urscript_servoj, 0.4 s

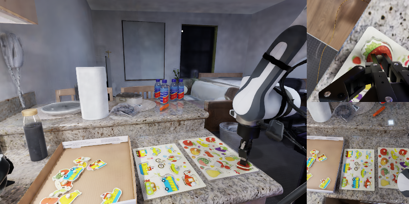R joints -10 -9 -15 -165 -9 156 -37, 319 -142 31, -1 -1 -100, -36 93 0, 12. Camera 10 421 413, 87 -43 -25, -44 -90 0
servoj([-0.1706, -0.1643, -0.2643, -2.8817, -0.1566, 2.7252, -0.6410])
rq_move(220)

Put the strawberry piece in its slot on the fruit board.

servoj([-0.1754, -0.1616, -0.2621, -2.8843, -0.1637, 2.7280, -0.6345])
rq_move(255)
